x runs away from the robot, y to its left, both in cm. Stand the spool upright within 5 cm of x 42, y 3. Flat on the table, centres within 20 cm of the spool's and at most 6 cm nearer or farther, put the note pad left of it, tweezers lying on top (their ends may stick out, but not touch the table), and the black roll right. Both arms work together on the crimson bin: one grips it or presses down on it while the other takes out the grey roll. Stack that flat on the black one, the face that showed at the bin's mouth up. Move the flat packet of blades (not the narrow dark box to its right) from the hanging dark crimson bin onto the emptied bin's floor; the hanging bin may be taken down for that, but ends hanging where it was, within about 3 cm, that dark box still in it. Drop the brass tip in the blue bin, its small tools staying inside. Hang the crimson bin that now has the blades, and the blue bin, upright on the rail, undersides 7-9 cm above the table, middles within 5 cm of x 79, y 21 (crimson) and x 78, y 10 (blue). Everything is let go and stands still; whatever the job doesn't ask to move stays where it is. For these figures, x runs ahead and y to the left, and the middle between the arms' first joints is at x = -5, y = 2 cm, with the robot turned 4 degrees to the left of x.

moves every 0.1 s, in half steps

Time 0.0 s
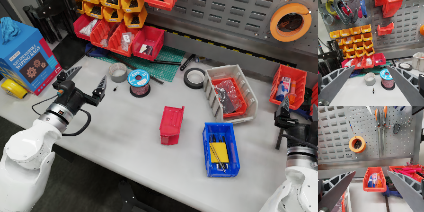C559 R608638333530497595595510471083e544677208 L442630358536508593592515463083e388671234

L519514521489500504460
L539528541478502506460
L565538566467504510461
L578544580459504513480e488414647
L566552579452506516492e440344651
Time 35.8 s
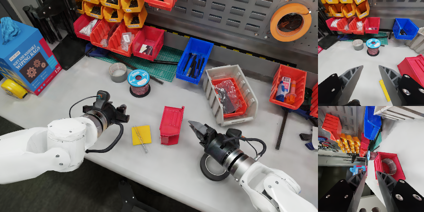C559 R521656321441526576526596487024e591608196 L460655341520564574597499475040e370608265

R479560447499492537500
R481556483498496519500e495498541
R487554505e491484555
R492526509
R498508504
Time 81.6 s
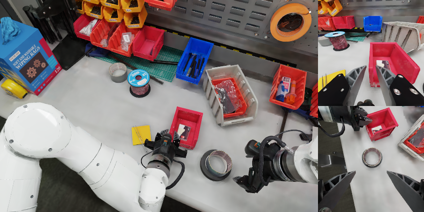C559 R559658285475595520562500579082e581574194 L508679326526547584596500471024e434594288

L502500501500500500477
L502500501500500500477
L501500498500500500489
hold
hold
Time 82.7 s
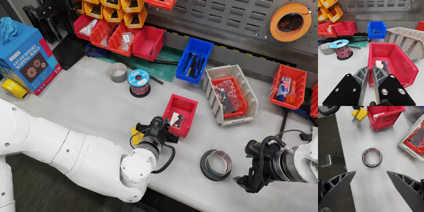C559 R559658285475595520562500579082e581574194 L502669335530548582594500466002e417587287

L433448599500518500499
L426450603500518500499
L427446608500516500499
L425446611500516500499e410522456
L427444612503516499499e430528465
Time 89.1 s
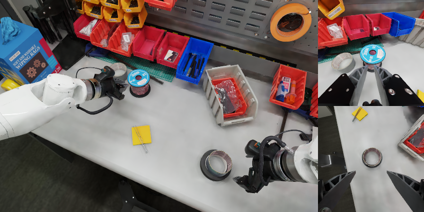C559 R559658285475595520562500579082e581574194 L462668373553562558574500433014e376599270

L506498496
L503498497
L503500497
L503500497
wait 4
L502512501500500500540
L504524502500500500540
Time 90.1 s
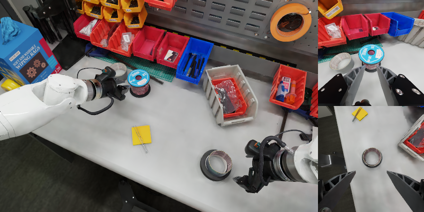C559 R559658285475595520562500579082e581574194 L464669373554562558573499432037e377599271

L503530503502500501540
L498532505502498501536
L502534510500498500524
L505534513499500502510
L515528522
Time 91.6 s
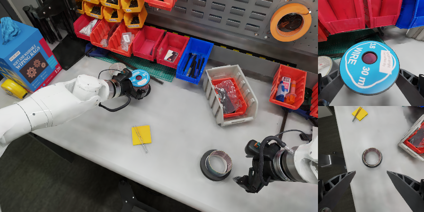C559 R559658285475595520562500579082e581574194 L475684385553562557573500432083e393605283

L498498505
L498498504
L498496504
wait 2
L499498502501498498473
L499498502501498498473
L500500500500500500480
L500500500500500500480
L500500500500500500480
L502470496
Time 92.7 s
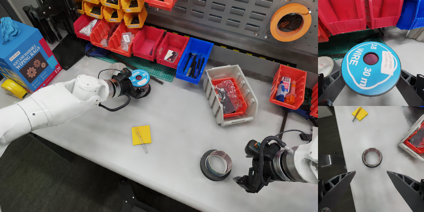C559 R559658285475595520562500579082e581574194 L475684385553561558574500432077e393605283

L502440495
L529436458503514499490
L555452419503528499490
L569482386501536498490
L571492383501536498490e470510483
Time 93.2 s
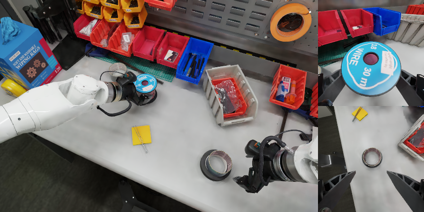C559 R559658285475595520562500579082e581574194 L484675368563562547560501420077e387601279

L570498380498536499490e475516487
L574496380499536497490
L573496379501536498490
L571498378501538498490
L571496378501538498490
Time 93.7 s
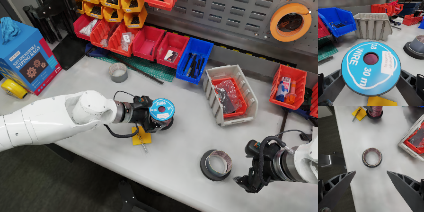C559 R559658285475595520562500579082e581574194 L501675338574562525532500405077e384603278

L570496380501536498490
L570496380500536500490e515512511
L568498384500536500490e520516515
L551520418499524497490
L531544448499516497490
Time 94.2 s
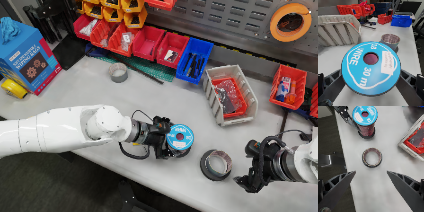C559 R559658285475595520562500579082e581574194 L516678313579561505506500400077e388605280

L511548479500506500490
L503538493
L501518503
L502506501
hold
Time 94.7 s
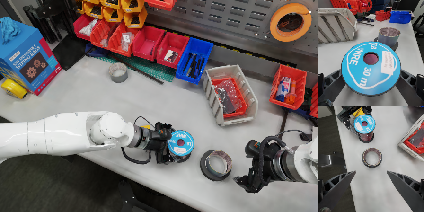C559 R559658285475595520562500579082e581574194 L516684312579562503504500400077e390607282

hold
L500500500500500500514
L500500500500500500508
L500500500500500500506
hold
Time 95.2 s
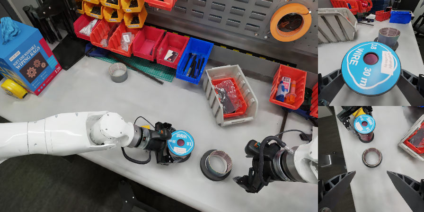C559 R559658285475595520562500579082e581574194 L516684312579561503504500400083e389607281

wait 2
L480490500
L461480498
L446474498
L446474494
L451456496
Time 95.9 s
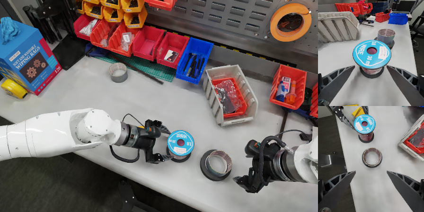C559 R559658285475595520562500579082e581574194 L508679312579561504504500400083e382606276

L458438497
L475424498
L487420499e477496477
L495434498e487500485
L498450499
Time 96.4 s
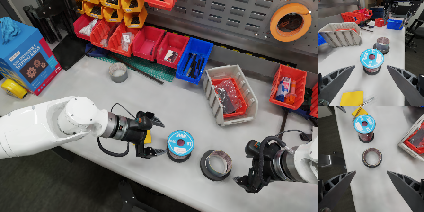C559 R559658285475595520562500579082e581574194 L501662311579562504504500400083e375604270

L499476497
L499490497
hold
hold
hold
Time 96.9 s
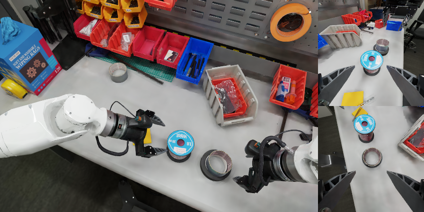C559 R559658285475595520562500579082e581574194 L501660311579561504504500400083e374603269

hold
hold
hold
hold
hold
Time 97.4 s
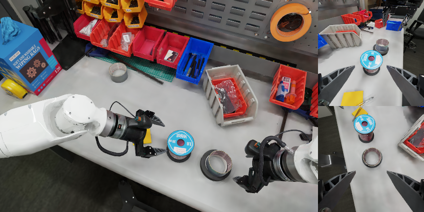C559 R559658285475595520562500579082e581574194 L501660311579562503504500400083e374603269

hold
hold
hold
hold
hold
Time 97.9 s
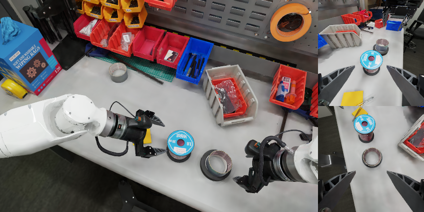C559 R559658285475595520562500579082e581574194 L501660311579562503504500400083e374603269

done
